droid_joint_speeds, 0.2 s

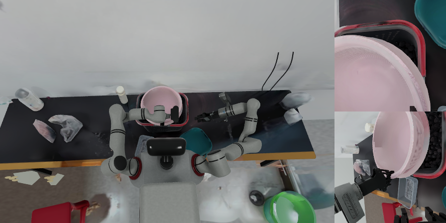R joints 27 75 -65 -72 -71 -114 201, 297 -205 356, 3 83 -56, -2 -56 -83, 35. L joints -87 -91 130 92 111 92 -175, 355 12 243, 31 -5 -95, -95 6 -32, 3. Camera -191 9 1435, 45 -2 -89, -4 -100 0

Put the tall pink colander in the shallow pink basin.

[0.00, 0.00, 0.00, 0.00, 0.00, 0.00, 0.00, 0.44, 0.03, -0.02, 0.02, 0.01, 0.04, -0.02, -0.01, 1.00]
